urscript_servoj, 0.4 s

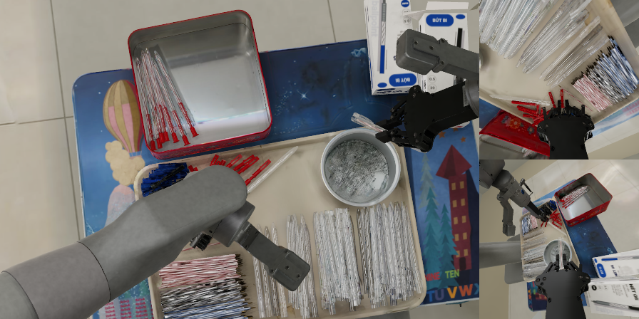R joints 29 47 -61 -66 29 6 61, 340 -170 137, -10 71 -69, 93 -18 -32, 9. L joints -30 21 86 -76 42 22 -59, 253 77 9, 0 0 -100, -76 65 0, 11. Camera 158 52 1198, 15 -2 -99, -11 -99 0
servoj([0.5015, 0.8173, -1.0604, -1.1573, 0.5063, 0.1094, 1.0667]) # right
rq_move(222) # right
servoj([-0.5157, 0.3674, 1.5089, -1.3248, 0.7367, 0.3778, -1.0332]) # left
rq_move(216) # left

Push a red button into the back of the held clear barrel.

servoj([0.5255, 0.8103, -1.0766, -1.1867, 0.4712, 0.2157, 1.0574]) # right
rq_move(255) # right
servoj([-0.5143, 0.3608, 1.5068, -1.3169, 0.7342, 0.3750, -1.0311]) # left
rq_move(255) # left
